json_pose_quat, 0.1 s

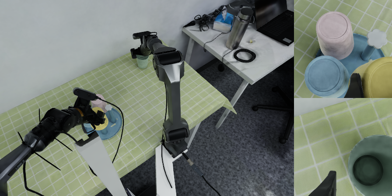R 479 -487 113, 51 -19 -84, -35 -94 1, 99. L 238 -79 203, 33 -52 -78, -85 -53 -1, 57. Camera -208 -3 878, 46 -34 -82, -59 -81 0
{"right": {"position": [0.479, -0.487, 0.113], "rotation": [0.052, 0.944, -0.167, 0.279], "gripper": 0.099}, "left": {"position": [0.238, -0.079, 0.203], "rotation": [0.157, 0.825, -0.460, 0.288], "gripper": 0.057}}

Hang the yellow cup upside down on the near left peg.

{"right": {"position": [0.485, -0.489, 0.104], "rotation": [0.048, 0.943, -0.170, 0.282], "gripper": 0.100}, "left": {"position": [0.241, -0.083, 0.176], "rotation": [0.155, 0.826, -0.460, 0.286], "gripper": 0.046}}
